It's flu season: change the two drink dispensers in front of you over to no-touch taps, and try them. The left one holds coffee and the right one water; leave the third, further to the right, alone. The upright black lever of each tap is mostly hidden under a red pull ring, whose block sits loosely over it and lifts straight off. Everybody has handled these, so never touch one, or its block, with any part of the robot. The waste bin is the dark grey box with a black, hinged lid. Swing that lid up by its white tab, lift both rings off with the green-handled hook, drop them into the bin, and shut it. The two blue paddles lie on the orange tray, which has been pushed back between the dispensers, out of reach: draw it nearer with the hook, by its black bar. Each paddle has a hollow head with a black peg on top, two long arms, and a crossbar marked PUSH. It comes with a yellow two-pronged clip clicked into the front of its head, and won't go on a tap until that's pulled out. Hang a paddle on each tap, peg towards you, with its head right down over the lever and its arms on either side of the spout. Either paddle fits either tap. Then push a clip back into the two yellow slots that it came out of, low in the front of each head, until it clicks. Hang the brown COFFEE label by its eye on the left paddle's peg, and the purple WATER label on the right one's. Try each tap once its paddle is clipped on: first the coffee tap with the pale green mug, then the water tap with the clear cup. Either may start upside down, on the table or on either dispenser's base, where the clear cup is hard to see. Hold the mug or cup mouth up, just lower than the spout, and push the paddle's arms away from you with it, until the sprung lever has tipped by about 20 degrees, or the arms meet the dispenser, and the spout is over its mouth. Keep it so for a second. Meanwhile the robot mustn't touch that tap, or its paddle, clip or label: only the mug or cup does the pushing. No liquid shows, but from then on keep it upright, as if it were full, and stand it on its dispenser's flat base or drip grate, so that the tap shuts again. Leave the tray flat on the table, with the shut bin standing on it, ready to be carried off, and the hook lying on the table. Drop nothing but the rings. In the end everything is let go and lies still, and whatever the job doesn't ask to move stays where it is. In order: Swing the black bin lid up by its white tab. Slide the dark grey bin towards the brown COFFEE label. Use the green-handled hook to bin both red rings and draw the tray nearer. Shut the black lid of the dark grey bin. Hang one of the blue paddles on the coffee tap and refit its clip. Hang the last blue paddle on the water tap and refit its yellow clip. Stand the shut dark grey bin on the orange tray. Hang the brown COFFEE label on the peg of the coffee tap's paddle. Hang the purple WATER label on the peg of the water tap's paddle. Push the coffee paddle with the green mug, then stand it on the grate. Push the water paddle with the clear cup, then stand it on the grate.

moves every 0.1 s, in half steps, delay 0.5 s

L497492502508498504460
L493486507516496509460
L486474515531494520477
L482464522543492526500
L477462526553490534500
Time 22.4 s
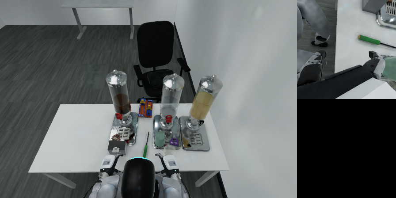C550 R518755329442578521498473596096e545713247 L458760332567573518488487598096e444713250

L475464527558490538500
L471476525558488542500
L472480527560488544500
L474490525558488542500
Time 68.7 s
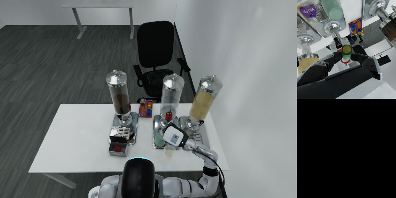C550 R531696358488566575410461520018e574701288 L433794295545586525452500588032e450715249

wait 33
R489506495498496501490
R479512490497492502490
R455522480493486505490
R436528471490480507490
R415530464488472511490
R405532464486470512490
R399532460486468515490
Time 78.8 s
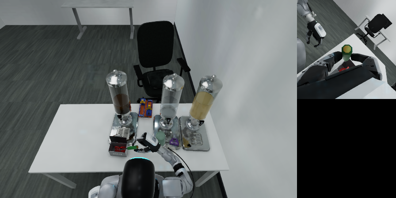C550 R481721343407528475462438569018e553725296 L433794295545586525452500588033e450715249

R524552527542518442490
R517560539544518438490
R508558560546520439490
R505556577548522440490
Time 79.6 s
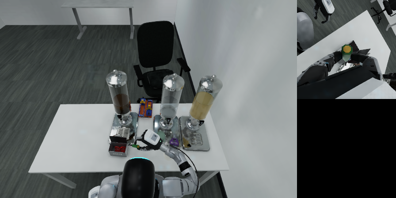C550 R485722346424565493444440556018e560719296 L433794295545586525452500588033e450715249

R507610595547520438490
R502612591549516437490
R496596576545510445490
R496578564540508453490
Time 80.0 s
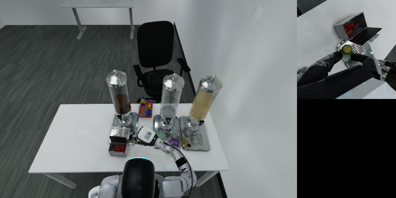C550 R484732360450584521429447545018e557720303 L433794295545586525452500588033e450715249

R499552547532506466490
R499534537526504475490e479492522
R504512527517502486490e495490518
R503502515510502493490
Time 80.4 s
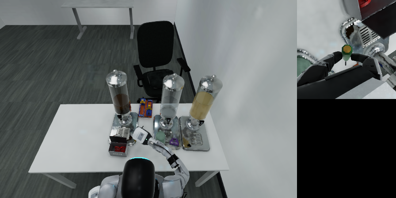C550 R483751374482587545416462540018e549722308 L433794295545586525452500588033e450715249

R504496509504502499490
R502490511507502500490
R504490509506502501490
R504488512507502500490
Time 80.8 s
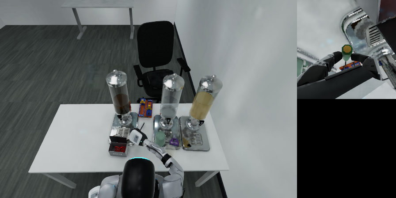C550 R481760380498582557411472536018e542723311 L433794295545586525452500588033e450715249

R504492509
R503494508
R502494506
R502496503
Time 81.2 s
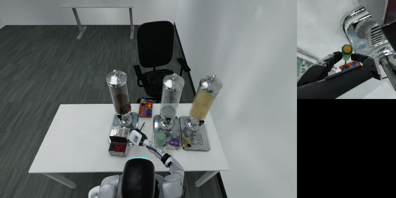C550 R482761381500580559410474535018e542722312 L433794295545586525452500588033e450715249

hold
hold
hold
R500504507
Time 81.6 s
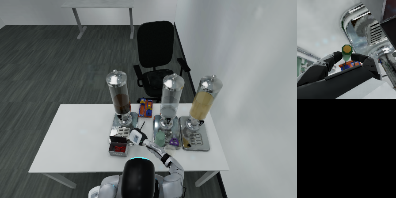C550 R482761382500579561410473535018e542722312 L433794295545586525452500588033e450715249

R501510516
R503514522
R503516522
R502516520e490482524
R502516520e488480525
R504516519
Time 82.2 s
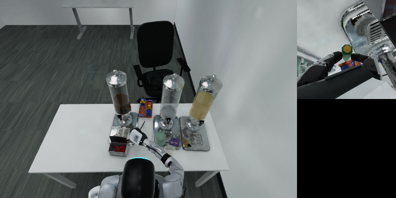C550 R482761383500579561410473535018e542722313 L433794295545586525452500588033e450715249

R505516521
R504510524
R504506524
R508508522
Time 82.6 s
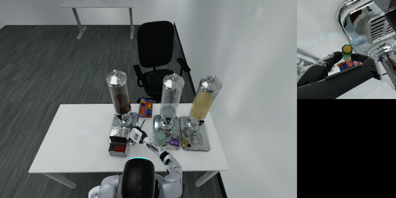C550 R482762387500578563410473534018e539720315 L433794295545586525452500588033e450715249

R508506522
R506506520
R505506518
R508498512
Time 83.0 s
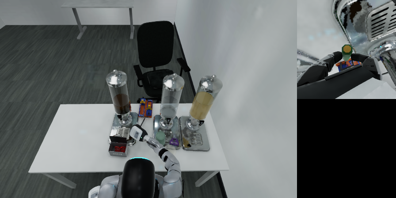C550 R482763391500578563410472534018e536717319 L433794295545586525452500588033e450715249

R506490505
R504482499
R499478498
R498476497
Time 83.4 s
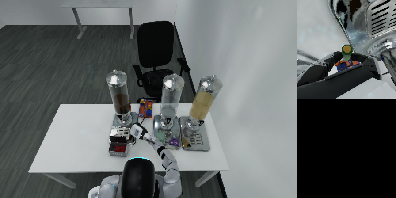C550 R482763395500578563410472534018e533715321 L433794295545586525452500588033e450715249

R497476495
R499480488
R499484484
R496482481
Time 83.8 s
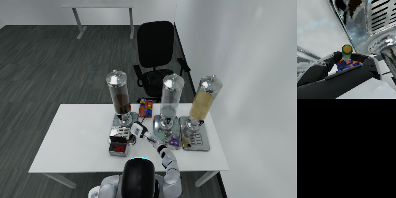C550 R483761397501578563410473535018e533714322 L433794295545586525452500588033e450715249

R492480478
R497474463492494498490
R500468447485488493490
R506464431480482489490
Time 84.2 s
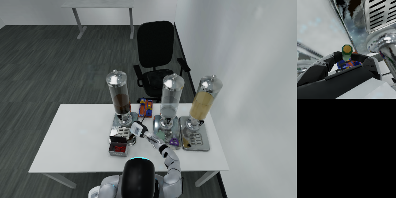C550 R483758395501579562410474535018e537714322 L433794295545586525452500588033e450715249

R501462421480478492490
R497468443485484496490
R497468443487482499490
R506468438487482499490
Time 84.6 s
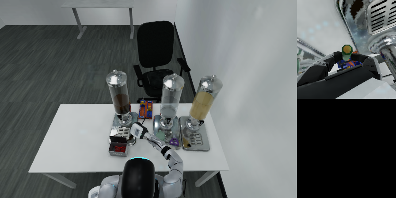C550 R485756390503581559409478535018e542714320 L433794295545586525452500588033e450715249

R509472450490484500490
R506472445491484501490
R510474437490482500490
R511476449493486500490
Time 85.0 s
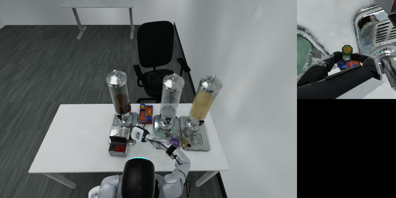C550 R487753378503587550405488528018e551710319 L433794295545586525452500588033e450715249

R507480444492484503490
R512480436493482505490
R514482449495484503490
R510482444496482505490
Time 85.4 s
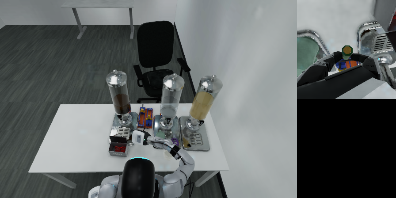C550 R489750369502589545402492518018e556707317 L433794295545586525452500588033e450715249

R512484436496482505490
R512486448498486504490
R509488443501484504490
R512492436502482506490
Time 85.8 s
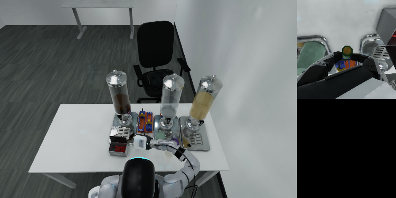C550 R493748358499591541401495509018e562704313 L433794295545586525452500588033e450715249

R515494448503486505490
R512498448508484504490
R514502439512482506490
R515502451511486505490
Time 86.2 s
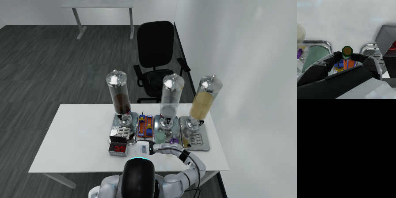C550 R496747349495592540400495499018e567702308 L433794295545586525452500588033e450715249

R510504452513486505490
R511510446516484506490
R515514448518486505490
R508508458517488507490
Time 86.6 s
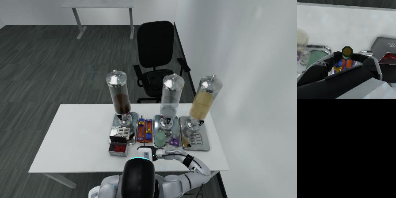C550 R499747338490591541401494489018e571699301 L433794295545586525452500588033e450715249

R503506466515490507490
R503506473513492505490
R499508491505496504490
R498510504
